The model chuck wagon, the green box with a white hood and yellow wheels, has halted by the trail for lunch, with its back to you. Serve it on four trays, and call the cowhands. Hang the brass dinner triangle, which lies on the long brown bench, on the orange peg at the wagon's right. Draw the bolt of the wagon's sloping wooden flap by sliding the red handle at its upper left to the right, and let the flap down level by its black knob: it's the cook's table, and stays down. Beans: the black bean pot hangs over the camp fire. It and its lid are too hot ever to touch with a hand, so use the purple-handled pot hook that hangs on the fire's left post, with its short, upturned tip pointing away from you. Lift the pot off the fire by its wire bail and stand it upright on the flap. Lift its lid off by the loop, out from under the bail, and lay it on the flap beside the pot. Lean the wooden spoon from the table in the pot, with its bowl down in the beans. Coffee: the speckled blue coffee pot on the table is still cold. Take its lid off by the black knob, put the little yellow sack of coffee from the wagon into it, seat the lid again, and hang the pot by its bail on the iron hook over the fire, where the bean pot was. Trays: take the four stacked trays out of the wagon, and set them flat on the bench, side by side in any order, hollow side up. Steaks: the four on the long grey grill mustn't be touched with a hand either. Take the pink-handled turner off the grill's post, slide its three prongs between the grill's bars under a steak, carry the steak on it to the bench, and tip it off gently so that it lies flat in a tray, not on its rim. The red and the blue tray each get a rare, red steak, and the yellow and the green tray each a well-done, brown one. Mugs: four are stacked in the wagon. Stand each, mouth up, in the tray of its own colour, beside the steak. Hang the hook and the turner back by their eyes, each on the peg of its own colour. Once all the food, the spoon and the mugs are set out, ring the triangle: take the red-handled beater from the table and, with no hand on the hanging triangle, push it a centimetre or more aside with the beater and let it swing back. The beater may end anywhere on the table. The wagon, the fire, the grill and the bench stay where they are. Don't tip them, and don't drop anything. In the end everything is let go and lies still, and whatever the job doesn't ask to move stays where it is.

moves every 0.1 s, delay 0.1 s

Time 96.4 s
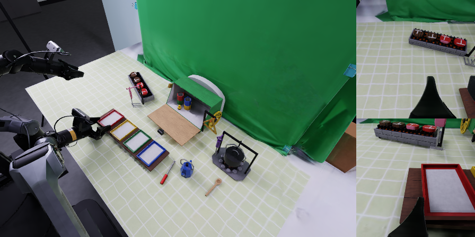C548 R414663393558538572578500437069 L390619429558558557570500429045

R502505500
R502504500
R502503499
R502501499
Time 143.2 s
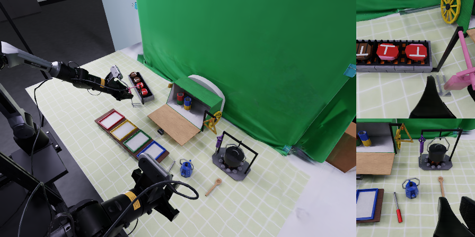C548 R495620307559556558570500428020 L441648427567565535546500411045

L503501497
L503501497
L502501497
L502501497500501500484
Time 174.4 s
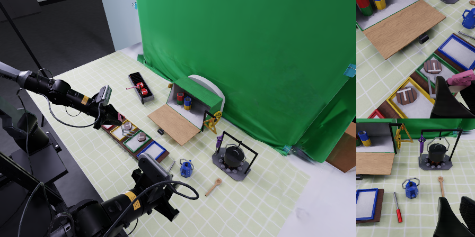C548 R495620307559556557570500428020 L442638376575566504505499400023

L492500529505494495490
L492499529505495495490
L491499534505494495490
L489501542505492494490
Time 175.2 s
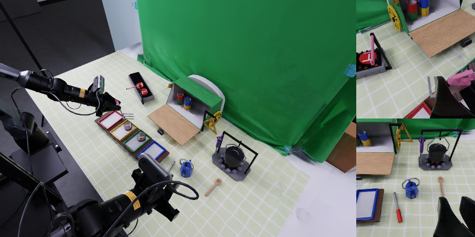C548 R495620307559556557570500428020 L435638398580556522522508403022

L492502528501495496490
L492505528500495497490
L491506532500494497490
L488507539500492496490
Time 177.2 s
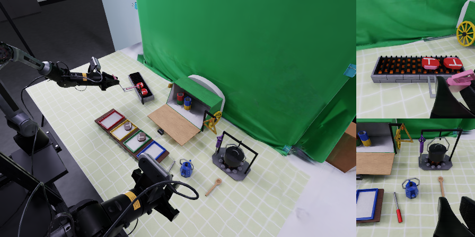C548 R495620307559556557570500428020 L423642444583537542545500411023

L507506507
L507506508
L509505507
L508504506
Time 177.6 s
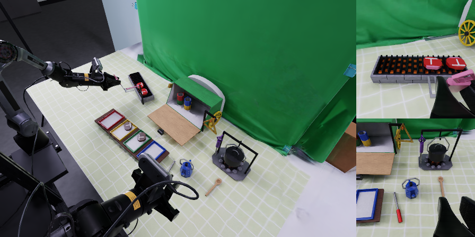C548 R495620307559556557570500428020 L424644446583537541545499411023

L506503504
L504501503
L503501503
L503501503
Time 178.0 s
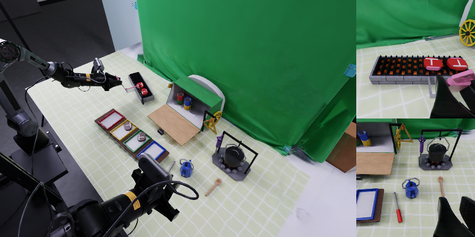C548 R495620307559556557570500428020 L425644446583537541545499411023

L503501503
L502501502
hold
hold
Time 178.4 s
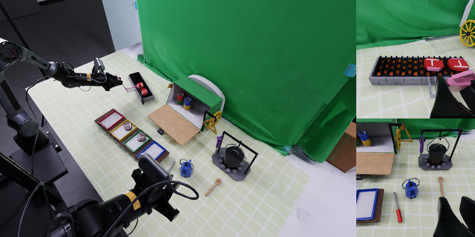C548 R495620307559556557570500428020 L426645447583537541545499411023

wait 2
L501500501
L501501501
L501502501
L502502501
L504501502
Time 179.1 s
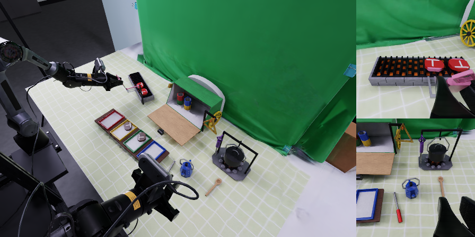C548 R495620307559556557570500428020 L426645447583537541545499411023

L505501503
L506501503
L506501504
L506501504
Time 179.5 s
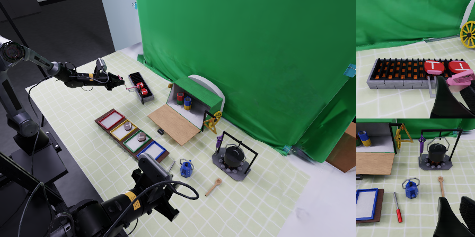C548 R495620307559556557570500428020 L429645448584536541544499410023

L506502504
L505503504
L505504504
L505504505499499501490
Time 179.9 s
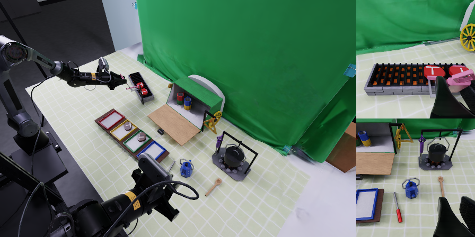C548 R495620307559556557570500428020 L431644449584535541544499410023

L505504505
L505504505
L505503505500499501490
L505503504
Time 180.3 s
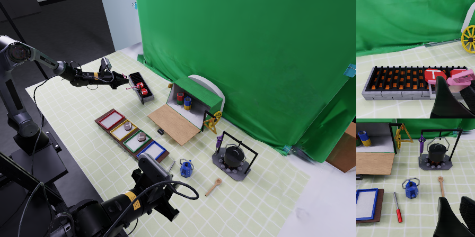C548 R495620307559556557570500428020 L434645451584535541544499410023

L505503504
L506503505
L505504505
L501503504500499500490
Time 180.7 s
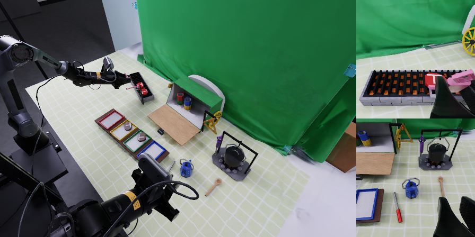C548 R495619307559556557570500428020 L436645452584534541544499410023

L497502502500498499490
L496498501501499498490
L495495499501499497490
L495495498
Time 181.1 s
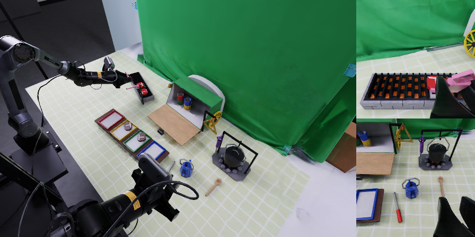C548 R495620307559556557570500428020 L437644453585532542545500411023

L494495498500499498490
L493492498501499497490
L493491498501499497490
L494492499
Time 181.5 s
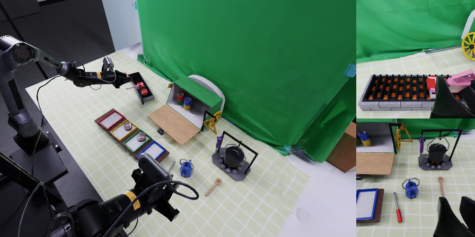C548 R495620307559556557570500428020 L437643452586530542544499410023

L495495500
L495497500
L495497500
L495497500
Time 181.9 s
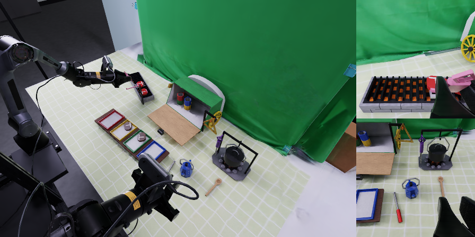C548 R495620307559556557570500428020 L436642452586529542544499410023

L496498500
L498499499
hold
hold
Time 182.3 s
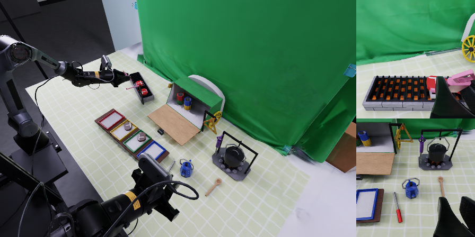C548 R495620307559556557570500428020 L435641452586529543545499411023

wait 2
L487498493
L474496486
L477497488
L478497483501502501490
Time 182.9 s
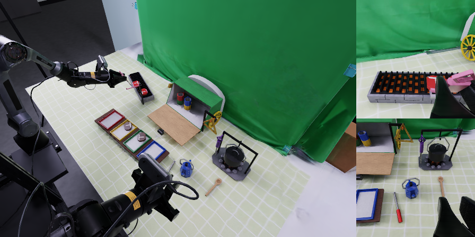C548 R495620307559556557570500428020 L430640450585528544546499411023

L477496478
L487497466500505501490
L498499460500507501490
L504500467500507501490
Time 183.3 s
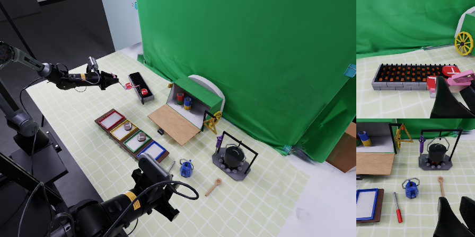C548 R495620307559556557570500428020 L423639442586528543545499411023

L511501466500508501490
L516501463500509501490
L518502460500509502490
L518502459500508502490
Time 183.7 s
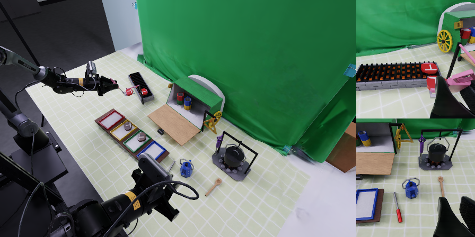C548 R495620307559556557570500428020 L427638430589529535537499407023

L518504460500508502490
L517505461500507503490
L516506461500507503490
L516505460500507503490
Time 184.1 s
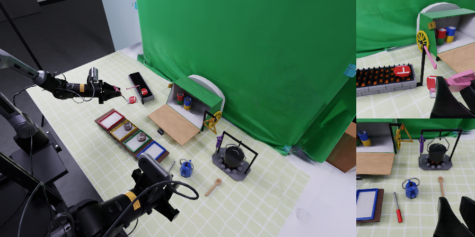C548 R495620307559556557570500428020 L433638417592529526528499404023

L516506462500507503490
L516505461500508503490
L516505460500508503490
L516505461500507503490
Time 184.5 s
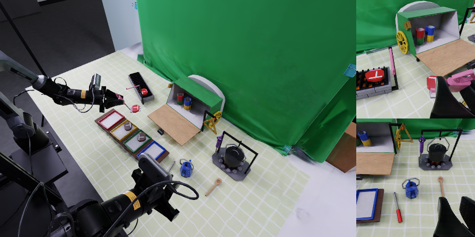C548 R495620307559556557570500428020 L438638403594529518519499402023

L516506461500507503490
L516506460500508503490
L517505461500508503490
L518505461500508503490
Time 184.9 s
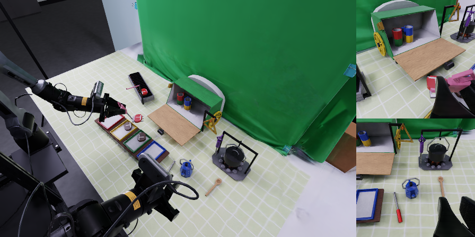C548 R495620307559556557570500428020 L443638390595530509510499401023

L520505461500508503490
L520506462500507503490
L520506461500508503490
L520506460501508503490
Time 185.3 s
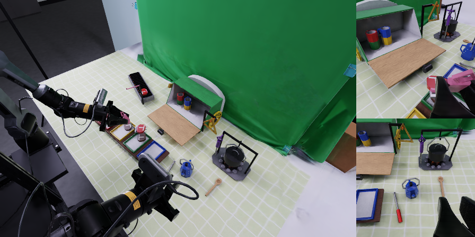C548 R495620307559556557570500428020 L448639377595531501501499400023

L520506460501508503490
L520507464501507508490
L521508469501506512490
L518511480501504518490
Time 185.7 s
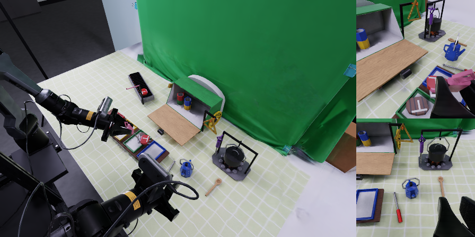C548 R495620307559556557570500428020 L454639365594535494493499400022

L516513489502503522490
L512512495502502522490
L510510496502501521490
L508508497502501518490
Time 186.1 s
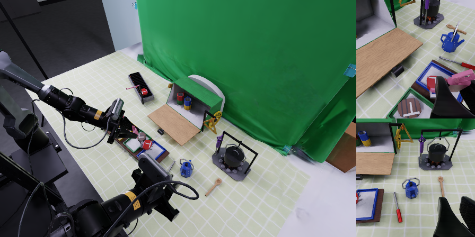C548 R495620307559556557570500428020 L460640362585553492492499400023

L508506496503502517490
L508505496502502517490
L508505496502502517490
L505505496502502512490
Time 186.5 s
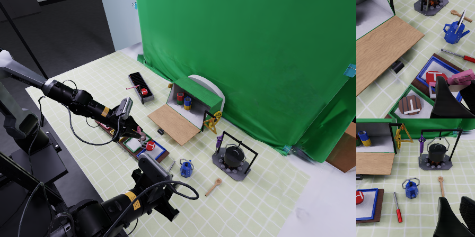C548 R495620307559556557570500428020 L462641362574566493492499400023

L502506497501501507490
L500506497501501504490
L500505497501501503490
L497503497
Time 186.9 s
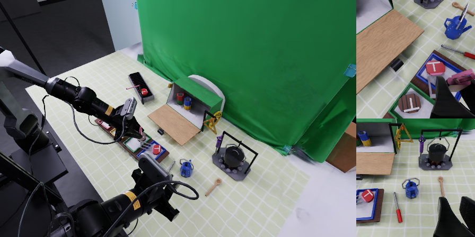C548 R495620307559556557570500428020 L463641361570571493492499400023

L493501498
L489493499500501497490
L484485500500501493490
L488487500500501494490
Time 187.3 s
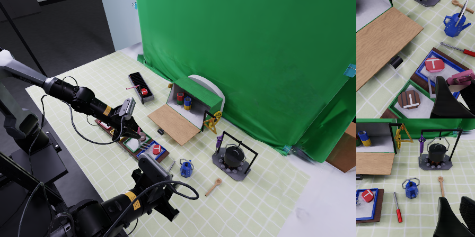C548 R495620307559556557570500428020 L461640361570571493491499400023

L495491499500500496490
L499496499
hold
hold
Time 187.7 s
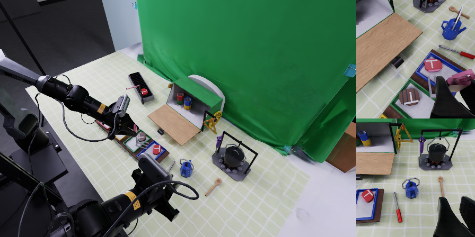C548 R495620307559556557570500428020 L459637361573568493491499400023

L499499498
hold
hold
hold
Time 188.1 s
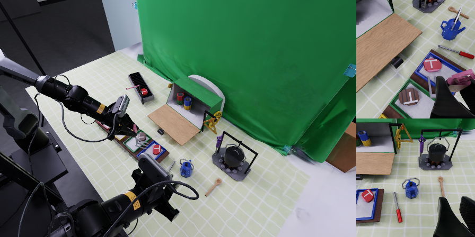C548 R495620307559556557570500428020 L459637361573568493491499400023

hold
hold
L491501513502498497490
L483502526503496495490
L478502535504494493490
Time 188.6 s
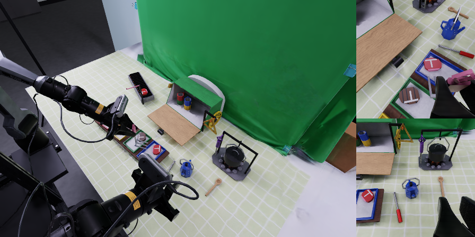C548 R495620307559556557570500428020 L457637362574567494491501400023

L485500529503495495490
L485499530503495494490
L482500533503494494490
L478501538503493493490
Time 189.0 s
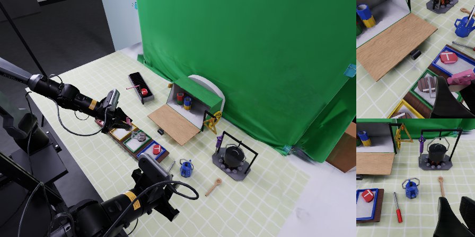C548 R495619307559556557570500428020 L451638372579562500497505400023

L483501529502494495490
L484500529502494495490
L482500532502493494490
L478500538502492493490
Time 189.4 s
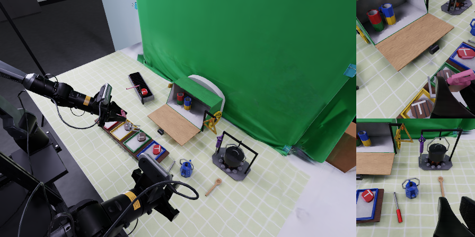C548 R495619307559556557570500428020 L444638382582556507504507400022

L483500529501493495490
L483500528501493495490
L481500531501492495490
L477501537501490494490
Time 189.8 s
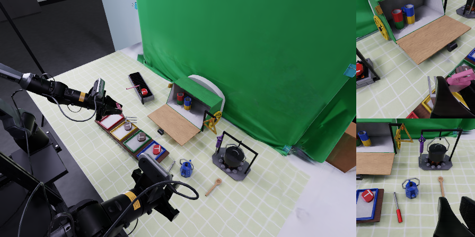C548 R495619307559556557570500428020 L438638392585551515513508401022

L482501528500493495490
L482501528500492495490
L480501532500491495490
L477501537500490495490
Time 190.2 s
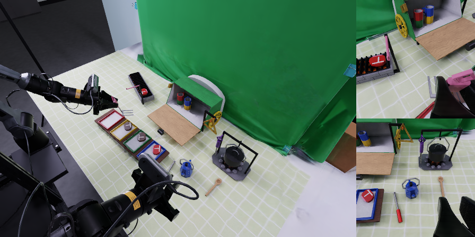C548 R495619307559556557570500428020 L431639403586546523522508403022

L482501529499492496490
L483501528499492496490
L481503531498491495490
L477505537497489495490
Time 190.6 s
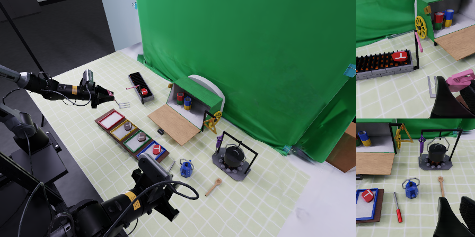C548 R495619307559556557570500428020 L425638413586541532532506406022

L483506527497492497490
L493506529497493497490
L501507534496493497490
L504505530497495497490
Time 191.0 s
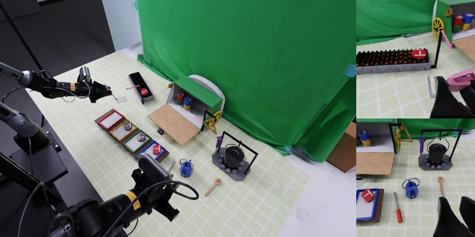C548 R495619307559556557570500428020 L421639422584538538541502409023

L513503526499496498490
L518503519
L521504517
L518504515
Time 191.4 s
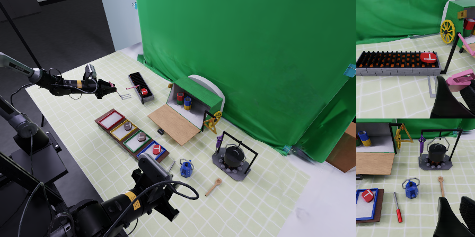C548 R495619307559556557570500428020 L424640429584537540544499410023

L514504513
L511506512
L509507511
L508508510
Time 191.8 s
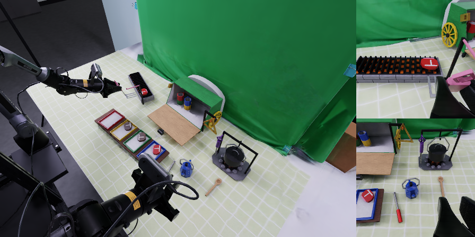C548 R495619307559556557570500428020 L429641431584536541544499410023

L508507509
L508507509
L508506509
L506503508
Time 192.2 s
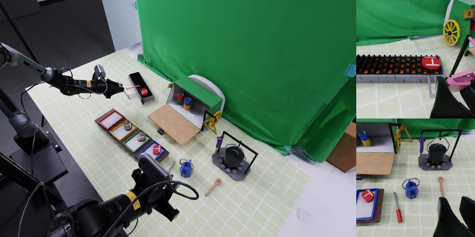C548 R495619307559556557570500428020 L431644433583538541544499410023

L504501506
L502501505
L502501505
L501501505
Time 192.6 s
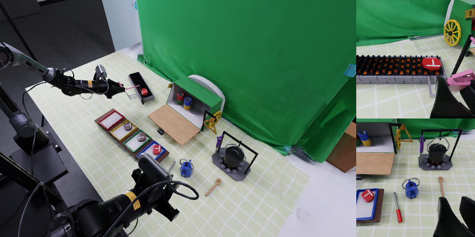C548 R495619307559556557570500428020 L432644433583537541544499410023

L501501505
L501501505
L501500504
L500500502
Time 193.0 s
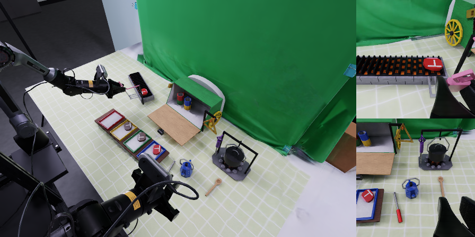C548 R495619307559556557570500428020 L432644434583537541545499411023

hold
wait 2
L500501501
L500502502
L500502503
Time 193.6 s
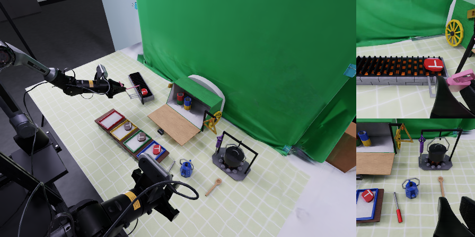C548 R495619307559556557570500428020 L432645434583537542545499411023

L501502503
L503501503
L505501503
L506500503
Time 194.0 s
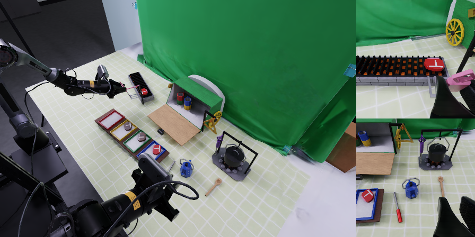C548 R495619307559556557570500428020 L433645435583537541545499411023

L506500503
L507501502
L508501502500500500490
L506502501
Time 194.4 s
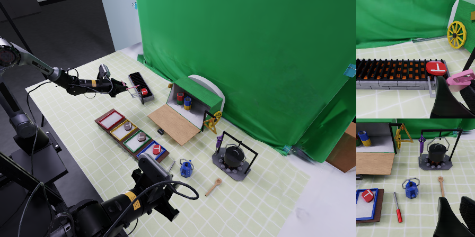C548 R495619307559556557570500428020 L435645437583536542545499411023

L506502501
L507502502
L506502501500501500490
L506503501
